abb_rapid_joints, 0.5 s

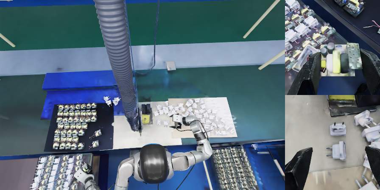R joints -19 -66 13 -3 27 15 73, 250 -171 107, 11 70 -70, 99 -17 -1, 69. L joints 73 24 48 -14 -67 12 -14, -22 442 79, 56 54 -63, 71 -70 2, 47. Camera 67 52 1064, 39 -3 -92, -6 -100 0
T_ROB_R: MoveAbsJ [-18.8,-65.9,12.9,-3.2,26.6,14.6,72.7], vmax, fine, tool0;
T_ROB_R: g_MoveTo 69.0;
T_ROB_L: MoveAbsJ [72.8,23.9,47.7,-13.8,-67.5,12.5,-13.8], vmax, fine, tool0;
T_ROB_L: g_MoveTo 46.5;

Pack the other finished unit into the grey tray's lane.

T_ROB_R: g_MoveTo 69.7;
T_ROB_L: MoveAbsJ [68.7,18.3,49.5,-7.0,-68.2,13.9,-8.7], vmax, fine, tool0;
T_ROB_L: g_MoveTo 1.2;
